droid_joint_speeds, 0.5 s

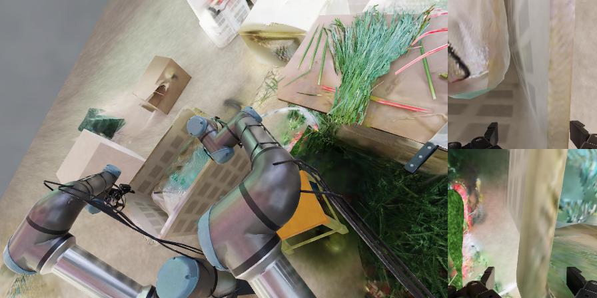R joints 136 -24 50 -138 -97 69, 578 434 328, 35 19 -92, 35 88 31, 87. L joints 155 -45 83 -136 -90 2, 193 1035 341, 6 12 -99, -90 44 0, 87. Camera 158 -208 1134, 31 61 -73, 24 -79 -56

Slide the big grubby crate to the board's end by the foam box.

[-0.03, 0.01, -0.03, 0.01, 0.01, -0.03, 0.00, -0.03, -0.02, 0.03, -0.01, 0.00, -0.03, 0.00]
